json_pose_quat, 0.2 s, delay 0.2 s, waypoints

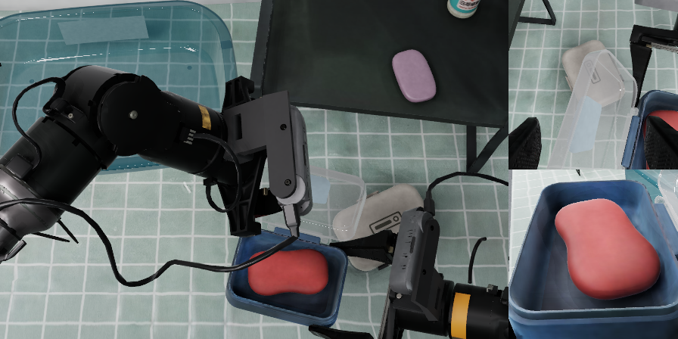R 152 -83 152, 27 88 -39, 95 -30 -1, 88. L 240 -37 284, 6 -66 -75, -100 -1 -7, 57. Camera -5 9 890, 38 -1 -93, -4 -100 0
{"right": {"position": [0.152, -0.083, 0.152], "rotation": [0.331, -0.675, -0.489, -0.442], "gripper": 0.088}, "left": {"position": [0.240, -0.037, 0.284], "rotation": [0.222, 0.655, -0.669, 0.273], "gripper": 0.057}}

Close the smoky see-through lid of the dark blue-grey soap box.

{"right": {"position": [0.153, -0.083, 0.152], "rotation": [0.329, -0.673, -0.495, -0.441], "gripper": 0.047}, "left": {"position": [0.260, -0.045, 0.250], "rotation": [0.222, 0.656, -0.669, 0.271], "gripper": 0.056}}
